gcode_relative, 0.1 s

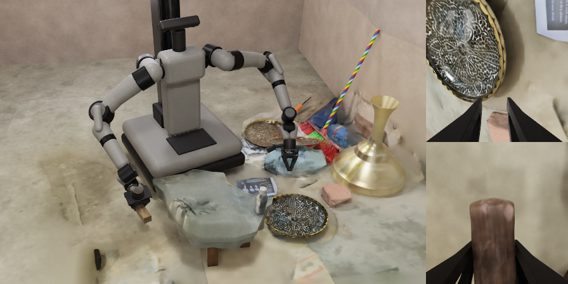R 270 -346 89, -23 3 -97, 0 100 3, 37. L 418 334 149, 51 -28 -81, -72 38 -58, 25. Camera 1642 -719 1373, -73 39 -56, 47 88 0

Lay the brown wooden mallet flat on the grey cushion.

T1 G91 G1 X9.0 Y0.1 Z25.0 A-0.9 B-0.2 C-1.3 S26.4
T2 G91 G1 X0.0 Y0.0 Z0.0 A0.0 B0.0 C0.0 S26.1
